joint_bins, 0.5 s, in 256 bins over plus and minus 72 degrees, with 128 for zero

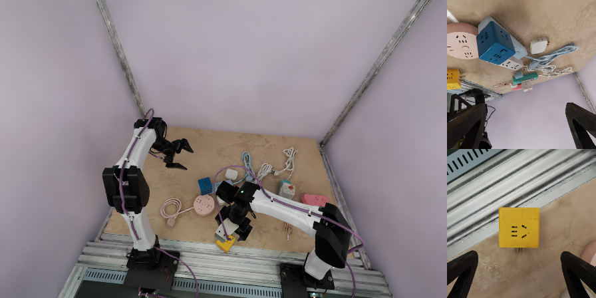R joints 60 102 79 -65 -20 -90, 114 9 114, -29 19 -94, 50 86 2, 84. L joints 5 111 105 -85 44 -69, 369 222 220, 5 -69 -72, 96 -17 24, 80. Camera -90 42 871, 64 3 -77, 9 -100 3

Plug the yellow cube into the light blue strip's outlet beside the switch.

131 130 121 145 129 133 245 128 128 128 128 128 128 234
